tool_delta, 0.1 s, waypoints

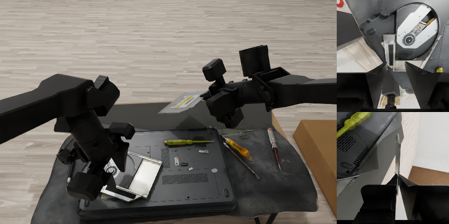R 104 445 525, -63 55 54, -42 -83 36, 1. L -118 487 289, 24 97 -8, 32 0 95, 40. Camera 583, 0 70 72, 100 0 0

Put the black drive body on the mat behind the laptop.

R448484531500499500499 L479484507501496501499
